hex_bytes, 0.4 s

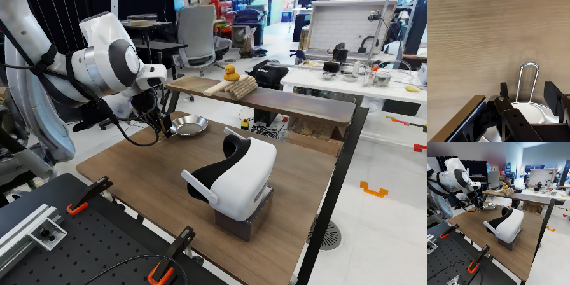R -175 356 613, 21 95 23, -77 1 64, 44. Camera 404, -2 55 84, 100 4 0

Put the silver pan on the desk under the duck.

82D80388080480A80E7BA
